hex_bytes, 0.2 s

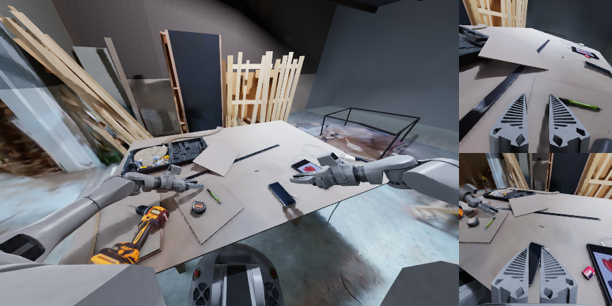R 328 470 478, -51 64 57, 74 0 67, 29. L -195 587 553, 61 59 53, 74 -20 -64, 59. Base. Camera 612, 0 55 84, 100 1 0

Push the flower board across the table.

800800800800800800C0B7F287680A7FF80F805827800800800
